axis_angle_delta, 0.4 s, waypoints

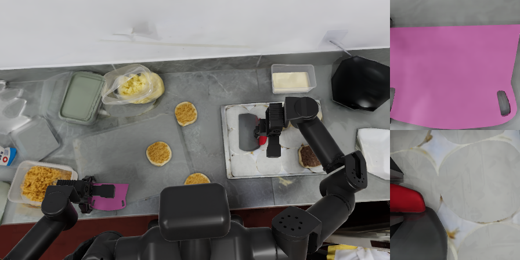R 404 -302 23, 0 0 -100, 9 100 0, 46. L 208 400 -8, 0 0 -100, -100 8 0, 97. Camera 56 -6 1245, 30 -1 -95, -6 -100 -1

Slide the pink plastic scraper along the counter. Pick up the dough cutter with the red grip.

right position: 0.0 0.1 -0.6; rotation: 0.80 -0.31 0.51 0.2; gripper: 0.0
left position: 0.0 0.0 0.1; gripper: 8.6
